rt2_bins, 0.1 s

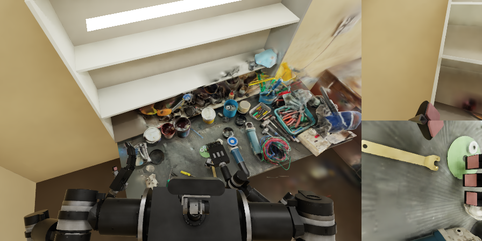R 472 -143 56, 26 80 -54, 79 -50 -36, 82, tips -31 89 163, -1 174 197, -8 198 173, -7 218 145. L 360 488 231, 80 2 -60, -60 2 -80, 122, tips -34 -91 164, 70 -223 214, 64 -250 188, 61 -267 155. Camera -111 25 1467, 55 4 -84, 3 -100 -2

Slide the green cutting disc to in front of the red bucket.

0 132 126 128 123 138 116 96 129 129 128 121 122 123 121 121 123 121 121 123 128 128 128 128 128 128 0 128 128 128 128 128 128 128 128 128 128 128 128
